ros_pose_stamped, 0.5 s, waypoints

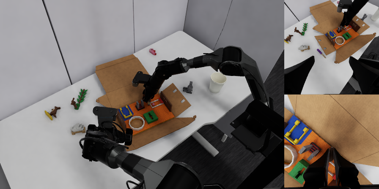R 410 -20 32, 29 19 -94, 50 -86 -1, 12. L 268 243 170, 45 -46 -77, -71 -70 0, 100. Camera -128 424 879, 51 -40 -76, -62 -79 0
right_pose: {position: {x: 0.4096, y: -0.0198, z: 0.0323}, orientation: {x: -0.951, y: -0.256, z: -0.167, w: 0.053}}
right_gripper: {position: 0.0115}
left_pose: {position: {x: 0.2677, y: 0.2429, z: 0.1704}, orientation: {x: 0.867, y: -0.362, z: 0.314, w: 0.132}}
left_gripper: {position: 0.0998}

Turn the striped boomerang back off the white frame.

right_pose: {position: {x: 0.4113, y: -0.0338, z: 0.0323}, orientation: {x: -0.985, y: -0.009, z: -0.172, w: 0.006}}
right_gripper: {position: 0.0088}
left_pose: {position: {x: 0.2685, y: 0.2425, z: 0.1704}, orientation: {x: 0.867, y: -0.365, z: 0.314, w: 0.133}}
